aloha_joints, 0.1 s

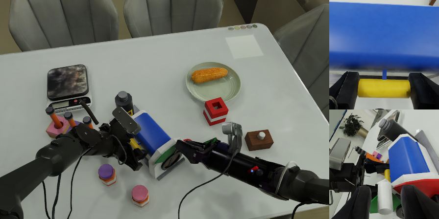R joints 10 89 -25 -43 -52 75, 313 -95 149, 64 72 -26, 30 -56 -77, 30. L joints -27 109 -66 -51 28 76, 373 30 73, 30 -54 -79, -87 -50 0, 48. Camera 13 7 743, 57 -9 -82, -16 -99 0
[-0.472, 1.901, -1.155, -0.891, 0.494, 1.322, 0.49, 0.181, 1.556, -0.432, -0.754, -0.904, 1.307, 0.30]

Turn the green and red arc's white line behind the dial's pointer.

[-0.472, 1.901, -1.155, -0.891, 0.494, 1.322, 0.37, 0.154, 1.532, -0.416, -0.808, -0.905, 1.326, 0.31]
